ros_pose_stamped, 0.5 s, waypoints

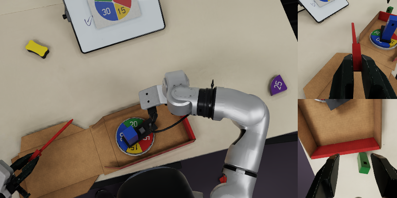R 283 -124 111, -1 -1 -100, 100 -8 0, 42. L 231 255 166, 56 -76 -34, -80 -60 1, 10. Camera 63 10 929, 29 -8 -95, -27 -96 0
right_pose: {position: {x: 0.2833, y: -0.1237, z: 0.1108}, orientation: {x: 0.736, y: 0.677, z: -0.006, w: 0.002}}
right_gripper: {position: 0.0424}
left_pose: {position: {x: 0.2309, y: 0.2547, z: 0.1657}, orientation: {x: 0.733, y: -0.363, z: 0.512, w: 0.261}}
left_gripper: {position: 0.0096}

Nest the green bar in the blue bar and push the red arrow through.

right_pose: {position: {x: 0.2361, y: 0.0166, z: 0.1400}, orientation: {x: 0.579, y: 0.815, z: -0.005, w: -0.002}}
right_gripper: {position: 0.0486}
left_pose: {position: {x: 0.2309, y: 0.2548, z: 0.1657}, orientation: {x: 0.733, y: -0.363, z: 0.513, w: 0.262}}
left_gripper: {position: 0.0000}
